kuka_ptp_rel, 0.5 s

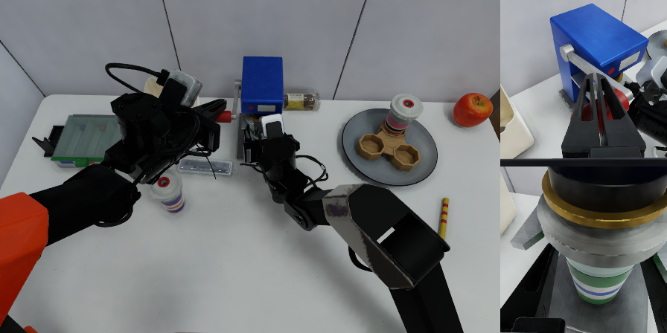R joints 39 136 -73 -50 -23 6, 501 -9 74, 94 26 -20, 26 -96 -1, 63. L joints -31 105 -65 -29 -4 1, 435 64 222, 80 -55 -23, -57 -82 0, 3. Camera 56 0 656, 50 2 -86, 3 -100 0

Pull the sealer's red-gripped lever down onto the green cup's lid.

R: PTP_REL {A1 0.05, A2 -0.09, A3 -0.51, A4 0.64, A5 -0.03, A6 0.01}
R: GRIP(64.3)
L: PTP_REL {A1 -0.31, A2 0.54, A3 3.57, A4 -4.59, A5 0.67, A6 0.24}
L: GRIP(2.2)
